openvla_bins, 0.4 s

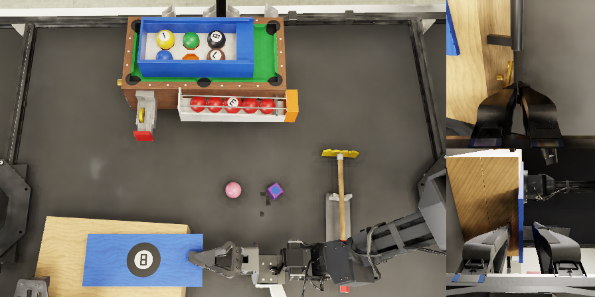R -43 184 680, -100 -1 1, -1 -32 -95, 25. L -278 270 691, 6 5 100, -5 100 -4, 0. Camera 782, -1 -33 -95

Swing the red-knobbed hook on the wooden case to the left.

128 128 128 128 128 128 0 136 125 110 128 128 129 89
